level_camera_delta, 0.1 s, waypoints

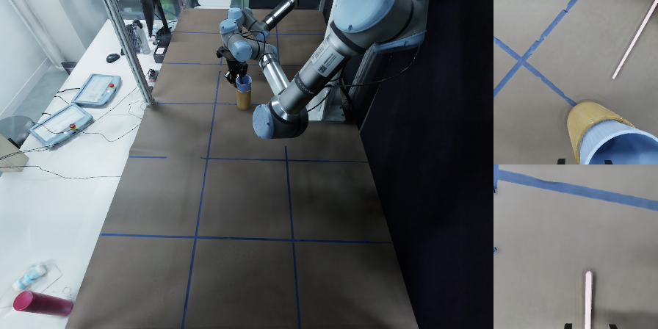R -57 972 1418, 3 97 -22, 99 0 15, 36. L -47 857 1117, 10 99 8, 78 -12 61, 37. Camera 1032, 0 82 57, 100 0 0

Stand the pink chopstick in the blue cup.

R500539506500500500500 L502452487500500500499
